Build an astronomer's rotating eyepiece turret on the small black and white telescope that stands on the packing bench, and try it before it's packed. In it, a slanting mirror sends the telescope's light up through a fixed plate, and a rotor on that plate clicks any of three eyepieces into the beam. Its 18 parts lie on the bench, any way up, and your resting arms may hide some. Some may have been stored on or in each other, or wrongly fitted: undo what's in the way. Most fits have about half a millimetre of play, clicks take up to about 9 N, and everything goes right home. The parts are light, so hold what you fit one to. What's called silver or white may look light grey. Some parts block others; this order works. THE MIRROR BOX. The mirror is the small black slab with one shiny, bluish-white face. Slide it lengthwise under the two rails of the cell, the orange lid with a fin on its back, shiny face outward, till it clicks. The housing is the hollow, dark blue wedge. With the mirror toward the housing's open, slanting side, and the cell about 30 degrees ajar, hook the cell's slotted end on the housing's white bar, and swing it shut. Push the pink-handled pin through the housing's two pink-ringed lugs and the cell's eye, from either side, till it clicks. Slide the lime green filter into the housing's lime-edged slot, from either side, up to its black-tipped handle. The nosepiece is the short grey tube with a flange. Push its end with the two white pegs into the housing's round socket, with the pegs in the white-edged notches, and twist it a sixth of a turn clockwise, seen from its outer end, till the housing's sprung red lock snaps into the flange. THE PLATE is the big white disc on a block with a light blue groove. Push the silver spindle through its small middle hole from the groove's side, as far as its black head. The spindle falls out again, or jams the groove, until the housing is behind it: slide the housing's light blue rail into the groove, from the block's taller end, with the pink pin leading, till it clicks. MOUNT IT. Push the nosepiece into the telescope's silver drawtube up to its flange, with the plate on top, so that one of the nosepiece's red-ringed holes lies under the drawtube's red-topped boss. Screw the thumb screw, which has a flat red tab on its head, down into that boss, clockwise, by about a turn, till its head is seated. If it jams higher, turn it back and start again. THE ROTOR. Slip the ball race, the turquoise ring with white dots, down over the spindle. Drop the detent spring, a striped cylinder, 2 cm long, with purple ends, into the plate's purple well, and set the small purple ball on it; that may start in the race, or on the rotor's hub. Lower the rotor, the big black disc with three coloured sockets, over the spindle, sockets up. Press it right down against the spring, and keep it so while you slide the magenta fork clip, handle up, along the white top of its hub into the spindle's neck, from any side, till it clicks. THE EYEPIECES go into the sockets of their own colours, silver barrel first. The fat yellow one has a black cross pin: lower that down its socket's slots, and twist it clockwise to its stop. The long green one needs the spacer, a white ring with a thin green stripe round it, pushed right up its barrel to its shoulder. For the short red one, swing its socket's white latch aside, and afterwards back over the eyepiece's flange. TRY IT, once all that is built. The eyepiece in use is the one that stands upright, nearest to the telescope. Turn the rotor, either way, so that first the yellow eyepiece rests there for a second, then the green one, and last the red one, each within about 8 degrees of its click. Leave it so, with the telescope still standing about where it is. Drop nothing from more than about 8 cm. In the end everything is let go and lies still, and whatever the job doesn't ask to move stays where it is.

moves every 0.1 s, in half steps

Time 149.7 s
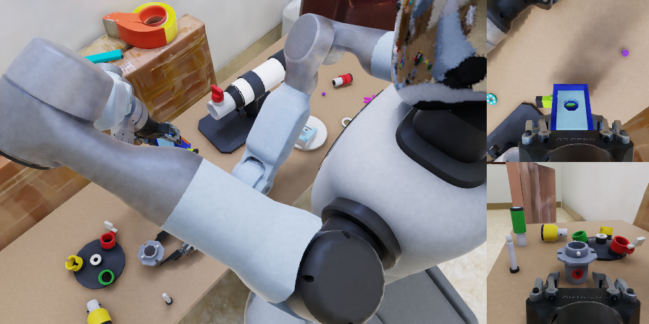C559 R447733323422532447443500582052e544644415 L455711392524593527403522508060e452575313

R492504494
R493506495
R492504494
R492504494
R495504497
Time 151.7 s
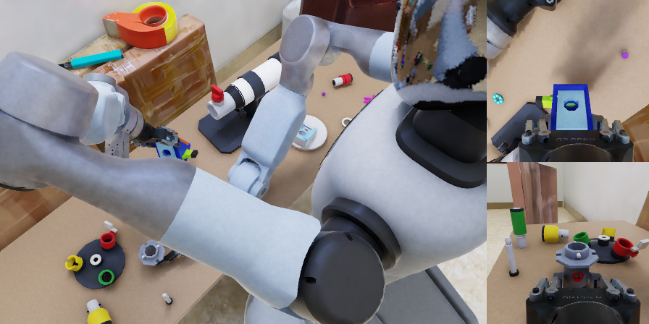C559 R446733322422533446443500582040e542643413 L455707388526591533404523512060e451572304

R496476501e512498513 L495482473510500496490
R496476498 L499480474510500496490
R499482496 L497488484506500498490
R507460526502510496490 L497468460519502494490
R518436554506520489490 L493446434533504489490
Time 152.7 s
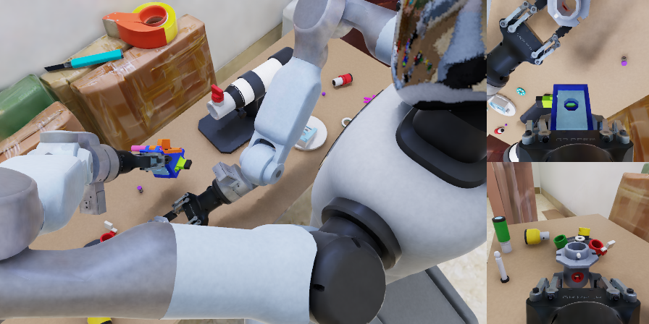C559 R451723334419543460456501590040e548632423 L454694372535576555406527522060e448571272

R507480523502508496490 L497480476512500495490
R509482522502508496490e502472509 L496480477513500497490
R502484511e497478503 L497488484507500499490
R505486512500504497490 L498488486506500498490
R509488516502508496490 L500482482510502496490
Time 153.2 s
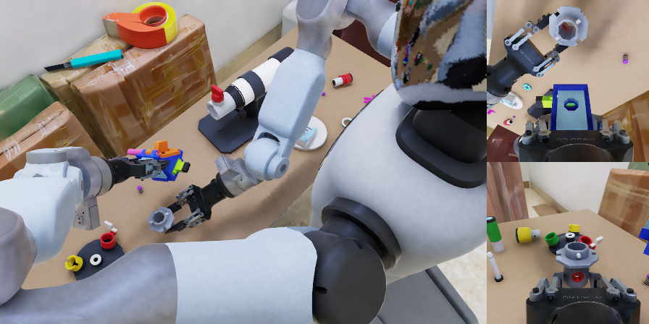C559 R453722340418547466462501593040e549627425 L453690367537570560407528525060e449573263

R510484523502510496490 L496482477510500496490
R509482519502508496490 L496482477510500496490
R507480523502508496490 L497480479513500497490e507518448
R506480522502508496490 L497482476513500497490e507522448
R507482523502508496490 L497480476512500495490
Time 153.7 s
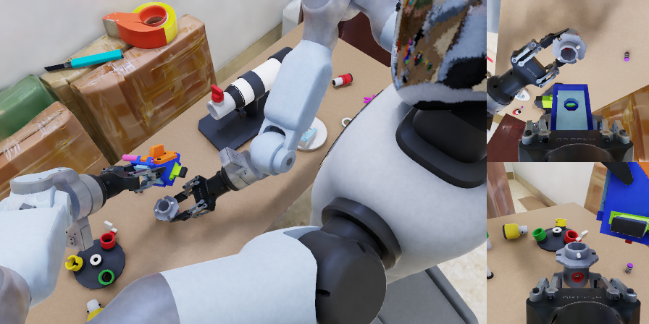C559 R456720346419552474470501595040e551624427 L453686361540564566408528528060e450576252

R502484511 L497486487506500498490
R503484513501506499490 L495492491504500499490
R506484519502508496490 L498492491506500500490
R507482523502510496490 L495492488507500499490
R506480524502510496490 L498490489506500498490
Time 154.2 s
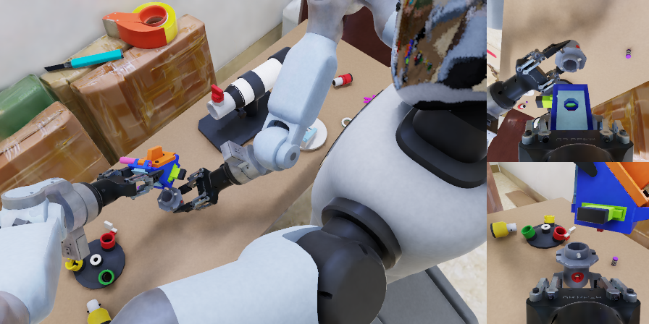C559 R459719352420556481478500597040e554621429 L453683358542559569409528531060e451578247

R507482520502508496490 L496490490
R505482517501506499490 L496492490504500499490
R505484514501506499490 L498492491
R505486514500506497490 L498494491504500499490
R498480510 L497494497
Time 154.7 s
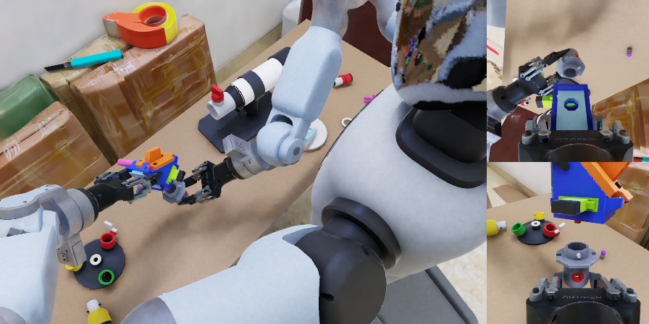C559 R461717357421560487483500599040e555618431 L452681356543557571410528532060e452579244

R494476505500502500490
R494474502
R493476501501502501490
R494480502
R493480498
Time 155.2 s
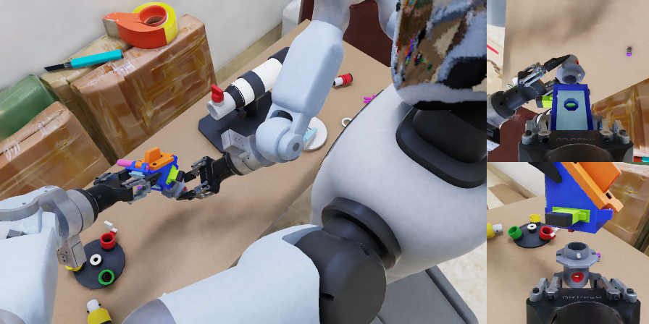C559 R461714358421560489485499599040e556616431 L452681356542556571409528532060e453579243

R494480500500500500490
R494480502
R493478501
R496480501500502500490
R494480500
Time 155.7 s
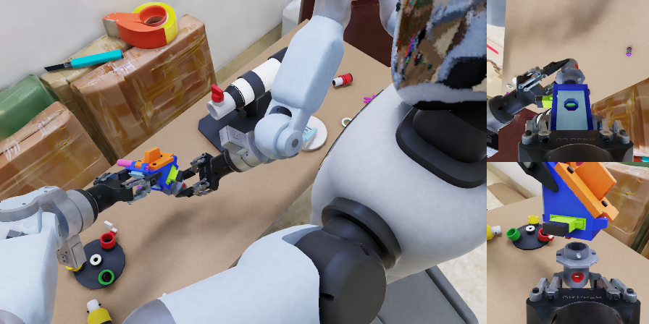C559 R461712359422562490486499599040e556614432 L452681356542556571409528532060e453579243

R494480500
R494482500
R496482501
R494480500500502500490
R494484500
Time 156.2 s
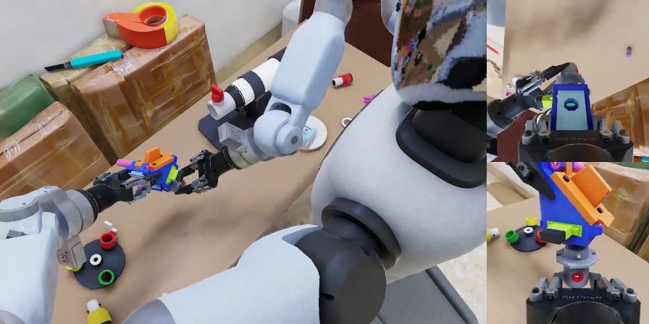C559 R460710360422562491488499599040e557613432 L452681356542556571409528532060e453579243

R493486495
R496490496e505504503
R497490497e505504503
R499494499
hold
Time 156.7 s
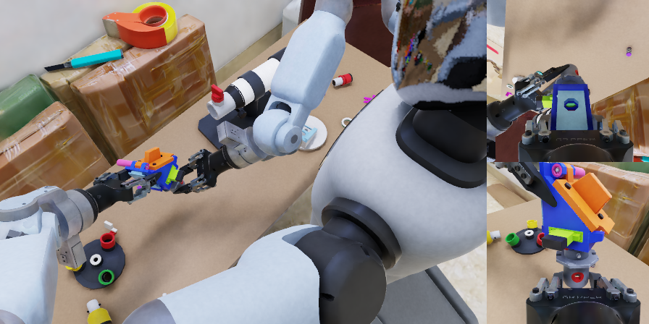C559 R460708360422562491488499599040e557613432 L452681356542556571409528532060e453579243

hold
R496496496500498503490
R493492493498496504490
R496496496
hold
R498500504
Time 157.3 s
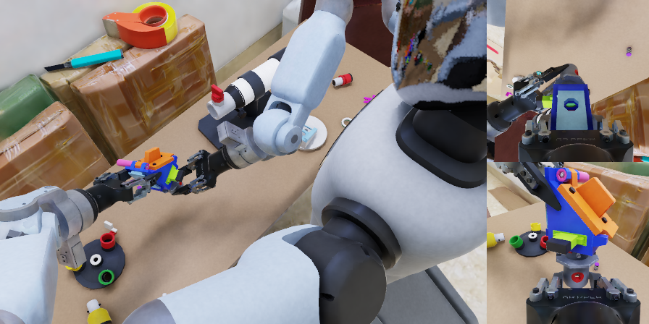C559 R459707359421560489486499599040e557613432 L452681356542556571409528532060e453579243

R498500504
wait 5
R497500500
R497498500
R499496499
R499496499
R499494499
R499490499
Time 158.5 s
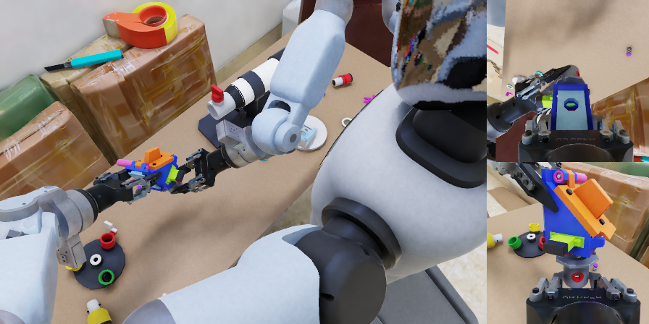C559 R458707359421560489486499599040e558612432 L452681356542556571409528532060e453579243

R497488497
R497488497
R497488497
R499490499
R497490500
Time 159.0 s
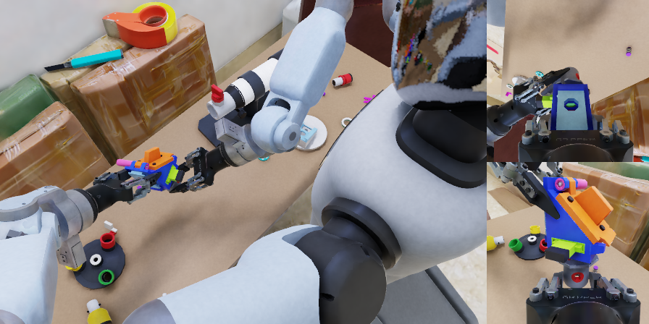C559 R458705359421560489486499599040e558611433 L452681356542556571409528532060e453579243

R497488500
R497490500e508504503
R496490498e508506503
R497492500
R496488498
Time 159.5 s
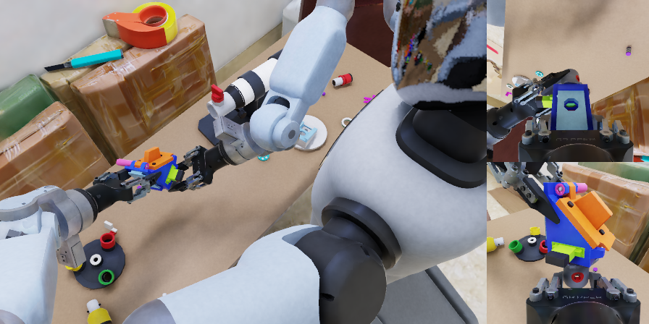C559 R458704359421561489486499599040e559612433 L452681356542556571409528532060e453579243

R496486498
R493482498
R493482498
R493480498
R492478497
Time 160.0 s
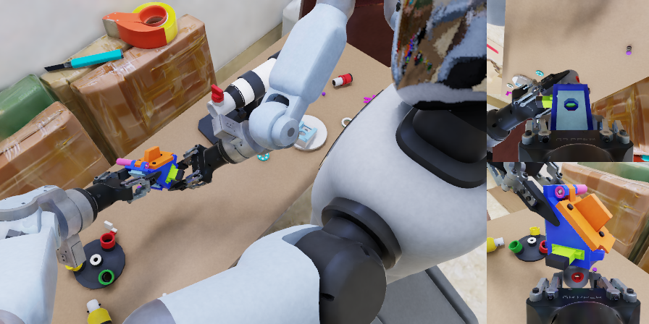C559 R458703359422562489486499599040e559611433 L452681356542556571409528532060e453579243

R489476496 L499504499
R488472495 L499504499
R485470495e508502503 L500506497
R500500500500500500490 L500506497
R500500500 L500508494
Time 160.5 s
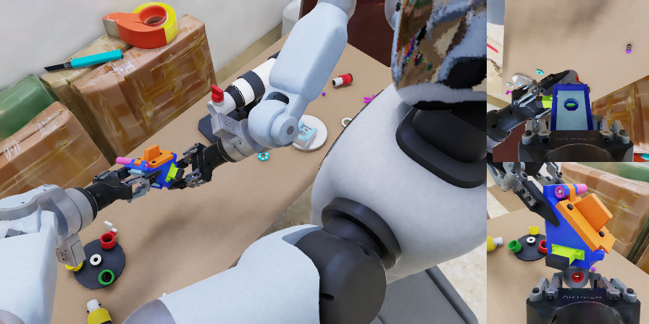C559 R458702359423562490486499599040e560611434 L452680356543556571409527533060e453579243

L500508494
R497494503 L500504497
R497494503 L500504497
R497494500497486500490 L500504497
R496494498493472501490 L500504497
R493492501491468502490
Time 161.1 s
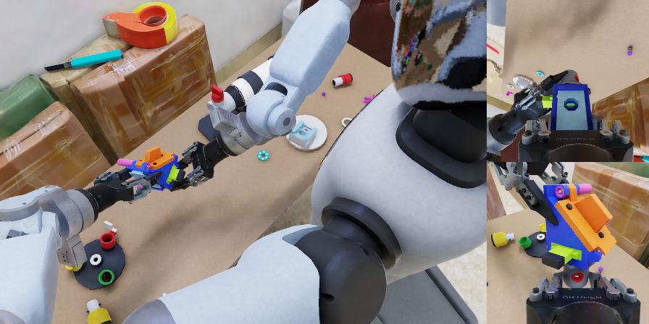C559 R458703358425563480476502597040e564610435 L452681356543556571410528532060e453579243

R493492501490466501490
R494492502490466501490
R493490504487468501490
R494492502487470501490
R493492504487470501490 L496500501
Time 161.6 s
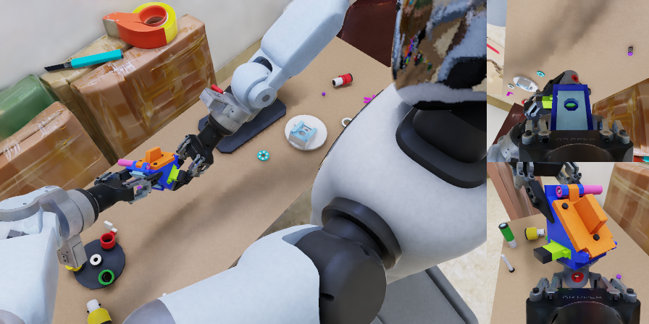C559 R459703358437559449446514583040e568606437 L453681356543556571410528533060e453579243

R493492504487470501490 L496500501
R490492504489470502490 L494500500
R491494502489468502490 L494502500
R491494502489468499490 L494502500
R491494502490468498490 L494502500
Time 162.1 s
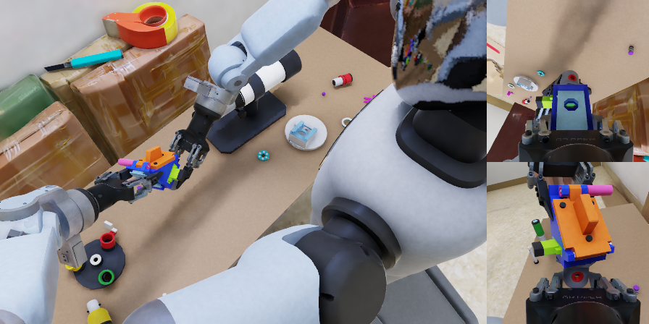C559 R460702358457554427424522561040e562609435 L453681356543556571410528533060e453579243

R491494502489468499490 L494502500
R491494502490476501490 L494502500
R490494501493484501490 L494502500
R492494499494486500490 L494502500
R493494501494486500490 L496502498
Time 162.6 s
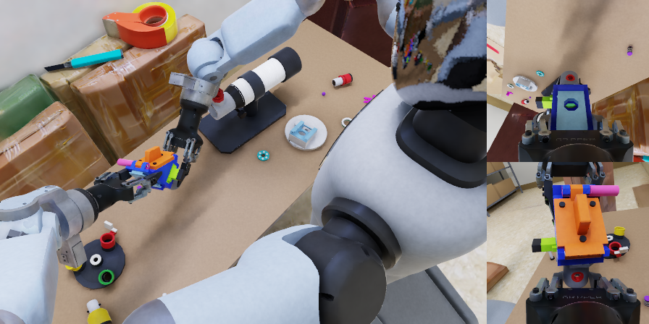C559 R460702358473549417414527544040e554614430 L452681356543556571410528532060e453579243

R494494500494486500490
R494494500494484500490
R494494500493484501490
R494494500492486499490
R500500500500500500490
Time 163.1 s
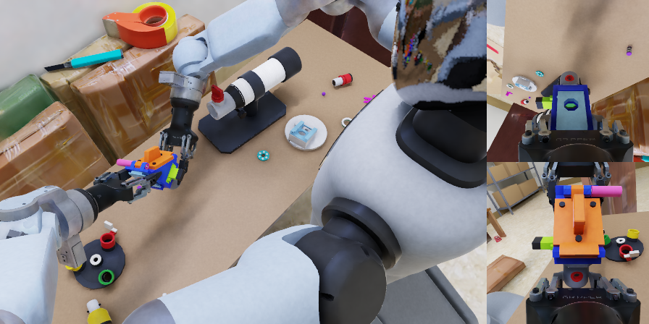C559 R459702358483546413410529532040e547618426 L452681356542556571409527532060e453579243

R500500500500500500490
R507496499 L504498502
hold
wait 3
R500502497
R500502497500500500514
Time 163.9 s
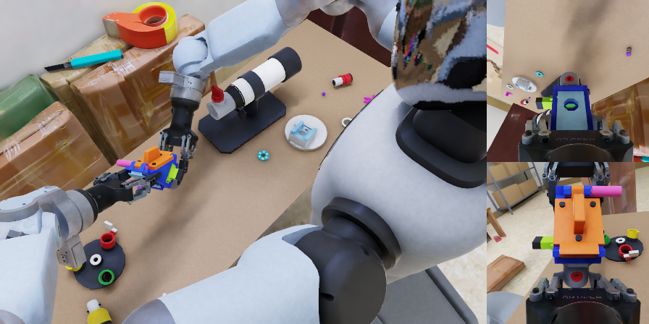C559 R459702358484545412410529532040e547618426 L452681356542556571409528532060e453579243

R500500497500500500510
R500500497500500500508
L503494503
L503494503
L503494503
L501496501
hold
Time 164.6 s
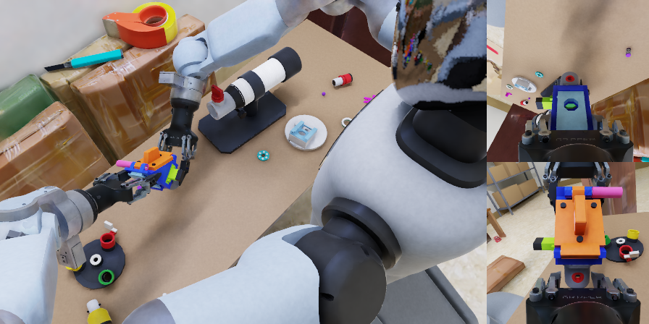C559 R459702358484545412410529532048e547618426 L452682356542556571409528532060e452579243

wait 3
R502496511
R503490521
R504486531
R501490526
R504490523
